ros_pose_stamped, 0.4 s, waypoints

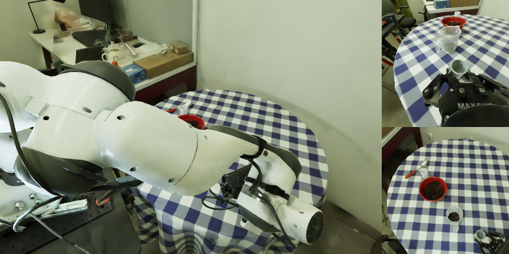R 531 -285 44, 8 81 -59, 100 -10 0, 41. Camera 194 -562 672, 41 64 -65, 84 -54 0
pose: {position: {x: 0.5308, y: -0.2845, z: 0.0444}, orientation: {x: -0.660, y: -0.598, z: -0.336, w: 0.305}}
gripper: {position: 0.0413}

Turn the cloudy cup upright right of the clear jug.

pose: {position: {x: 0.5305, y: -0.2874, z: 0.0412}, orientation: {x: -0.666, y: -0.592, z: -0.337, w: 0.304}}
gripper: {position: 0.0011}
